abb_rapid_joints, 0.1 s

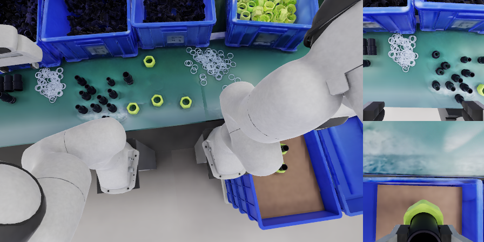R joints -80 -4 -2 -172 -1 166 -38, 42 -529 91, -1 4 -100, 2 -100 -4, 28. L joints 15 -38 19 -157 14 120 67, 279 424 303, 0 0 -100, 2 -100 0, 78. Camera -81 -36 865, 22 -3 -97, -12 -99 0
T_ROB_R: MoveAbsJ [-80.3,-3.6,-2.2,-171.7,-1.1,165.8,-37.8], vmax, fine, tool0;
T_ROB_R: g_MoveTo 28.0;
T_ROB_L: MoveAbsJ [15.2,-37.5,19.4,-157.2,13.7,120.5,67.2], vmax, fine, tool0;
T_ROB_L: g_MoveTo 78.0;

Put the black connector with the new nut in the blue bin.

T_ROB_R: MoveAbsJ [-83.3,-6.1,-2.8,-174.3,-0.3,168.0,-41.0], vmax, fine, tool0;
T_ROB_R: g_MoveTo 16.9;
